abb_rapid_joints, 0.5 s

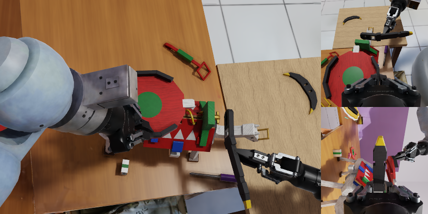R joints -6 32 -72 89 -43 19 46, 443 -51 185, 36 93 0, 1 0 100, 26. L joints -4 -33 29 -98 -21 35 74, 466 131 259, 4 -55 -83, -100 -2 -3, 7. Camera 294 213 872, 34 -16 -93, -6 -99 14
T_ROB_R: MoveAbsJ [-5.8,31.8,-71.9,89.4,-42.6,18.9,46.2], vmax, fine, tool0;
T_ROB_R: g_MoveTo 25.7;
T_ROB_L: MoveAbsJ [-3.7,-32.9,29.2,-98.5,-21.0,34.9,73.8], vmax, fine, tool0;
T_ROB_L: g_MoveTo 6.7;

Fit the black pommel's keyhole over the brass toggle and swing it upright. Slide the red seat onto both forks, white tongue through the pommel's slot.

T_ROB_R: MoveAbsJ [-5.7,31.8,-71.9,89.3,-42.8,19.0,46.3], vmax, fine, tool0;
T_ROB_R: g_MoveTo 0.0;
T_ROB_L: MoveAbsJ [-12.3,-40.5,37.5,-92.5,-18.8,32.9,78.7], vmax, fine, tool0;
T_ROB_L: g_MoveTo 0.0;
